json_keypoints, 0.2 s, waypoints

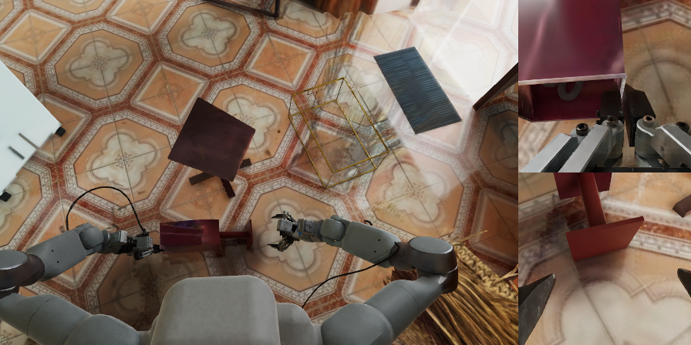R 393 -107 131, 20 69 -69, 98 -20 8, 101. L 334 290 130, 3 -63 -77, -100 -5 0, 3. Camera 40 -46 1511, 40 -2 -92, -3 -100 1
{"right": {"points": [369.1, -190.0, 214.1, 333.8, -94.6, 126.2, 452.4, -118.7, 136.3]}, "left": {"points": [330.7, 366.0, 222.5, 322.4, 289.4, 129.7, 345.8, 290.6, 129.7]}}

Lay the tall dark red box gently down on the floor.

{"right": {"points": [369.2, -180.0, 195.0, 332.8, -84.2, 107.9, 451.9, -104.4, 120.6]}, "left": {"points": [332.3, 368.8, 204.9, 325.1, 293.6, 111.2, 345.1, 294.3, 111.2]}}
